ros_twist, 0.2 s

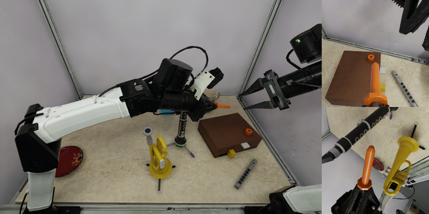R 186 -242 385, 30 66 -69, -76 -27 -59, 37. L 208 -153 352, 32 -87 -38, -94 -35 0, 9. Camera -170 7 659, 77 0 -64, 0 -100 0

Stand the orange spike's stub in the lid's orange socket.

right_twist: {linear: {x: 0.019, y: 0.066, z: -0.006}, angular: {x: -0.02, y: 0.25, z: -0.20}}
right_gripper: {position: 0.036}
left_twist: {linear: {x: 0.000, y: 0.000, z: 0.000}, angular: {x: 0.00, y: 0.00, z: 0.00}}
left_gripper: {position: 0.003}
